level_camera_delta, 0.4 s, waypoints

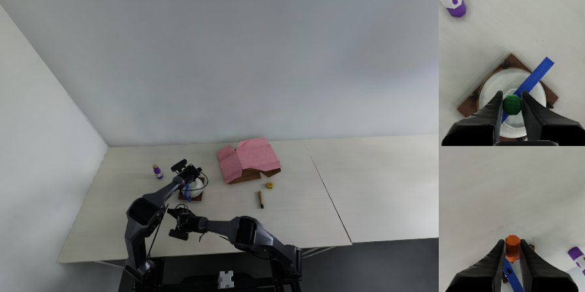R -175 933 312, -23 86 45, -93 -34 17, 16. L -165 871 479, -22 90 38, 79 -7 62, 21. Camera 987, 1 77 64, 100 -2 0

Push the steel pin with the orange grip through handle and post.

R499499502500500500498 L520498501505507515496
